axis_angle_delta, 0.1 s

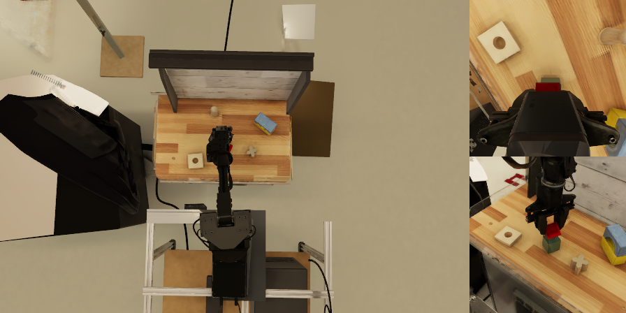R 260 21 66, 0 0 -100, 91 -41 0, 28. Camera 98 -7 1287, 11 0 -99, 2 -100 0

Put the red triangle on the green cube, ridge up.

position: 0.1 -0.3 -0.6; rotation: 0.13 -0.99 0.02 1.0; gripper: 1.8
